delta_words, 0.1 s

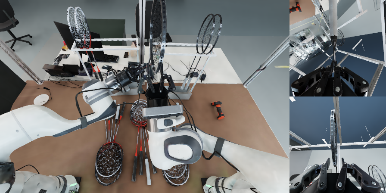R 44 309 351, -9 -58 81, 100 -2 9, 46. L 25 447 515, 86 -27 43, -51 -49 71, 7. Camera 1116, 2 81 58, 100 -3 0

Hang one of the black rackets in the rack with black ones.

R left 4 away 5 tipnear 2 cw 1 close 40 L right 0 close 7
